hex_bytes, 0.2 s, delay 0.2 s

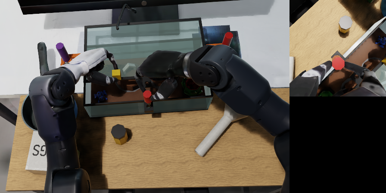R -16 707 316, -22 94 -26, -75 1 66, 19, tips 15 96 170, 16 134 185, 0 93 117, -19 97 120, -36 103 117. L -104 749 398, 63 77 -5, 8 0 100, 22, tips -3 96 163, -2 139 174, 10 97 112, 24 100 112, 41 104 109. Camera 874, -3 91 40, 100 4 0

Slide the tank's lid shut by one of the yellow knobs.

800800800800800800FFF8008008008008008008008008008008008008008008007C16FF83287C7F98A1CBA800800800800800800800800800800800800800800800
